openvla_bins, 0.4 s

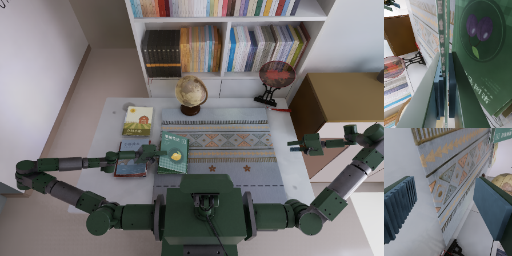R 566 106 1251, -81 12 57, -53 -58 -62, 56. L -153 140 1213, 83 2 55, -49 48 73, 3. Camera 1191, -1 -56 -83

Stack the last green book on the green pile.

128 128 128 128 128 128 160 122 136 139 127 127 128 129
